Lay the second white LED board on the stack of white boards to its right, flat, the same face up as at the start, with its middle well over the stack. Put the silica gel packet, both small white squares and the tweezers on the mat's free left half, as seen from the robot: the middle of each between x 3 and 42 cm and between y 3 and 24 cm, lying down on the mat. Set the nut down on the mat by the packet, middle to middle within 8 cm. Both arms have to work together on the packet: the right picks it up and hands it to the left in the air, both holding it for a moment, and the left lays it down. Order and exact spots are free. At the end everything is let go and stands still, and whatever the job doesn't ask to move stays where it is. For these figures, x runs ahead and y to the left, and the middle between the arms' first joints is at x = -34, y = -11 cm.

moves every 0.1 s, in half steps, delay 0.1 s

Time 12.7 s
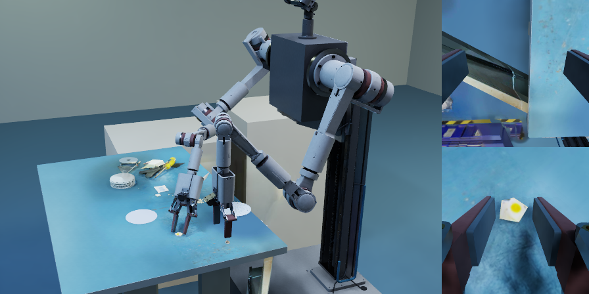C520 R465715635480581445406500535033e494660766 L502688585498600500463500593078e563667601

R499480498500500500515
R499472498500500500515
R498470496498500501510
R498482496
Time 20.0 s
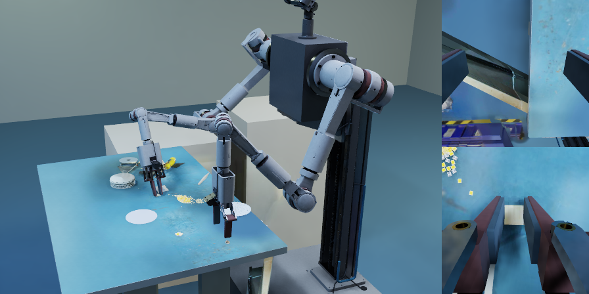C520 R439715711521592466416500446017e491665784 L502688585498600500463500593078e563667601

R500480500
R499476498
R499474498
R497476499
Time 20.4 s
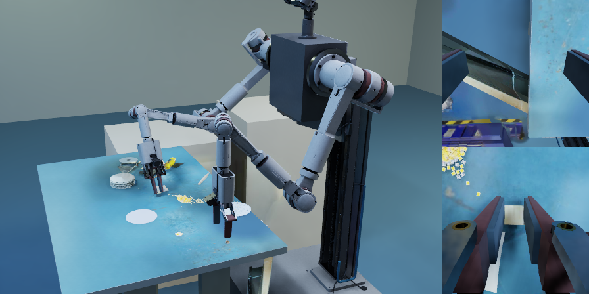C520 R440712711521592467416501446017e491665784 L502688585498600500463500593078e563667601

R498488501
hold
hold
hold
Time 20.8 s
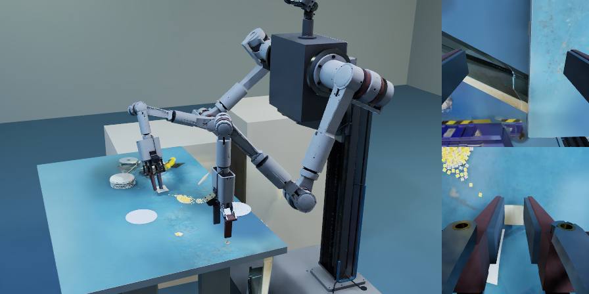C520 R439709712521592468416500446017e490664784 L502688585498600500463500593078e563667601

R500500496e500500500
R500500487499504503500e502502499
R498502472500510504500e504502498
R498504459501512506500e502500495
R501502446502514508500e503500492
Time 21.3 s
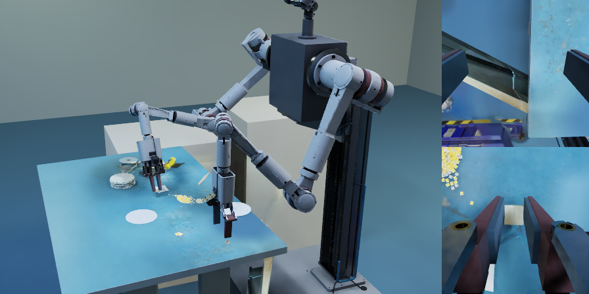C520 R439710708517593467412499452017e490664784 L502688585498600500463500593078e563667601

R504502434500518509500e503500492
R510502422496520511500e506502493
R516500417495522509500e506502493
R524500411492522506500e504500489
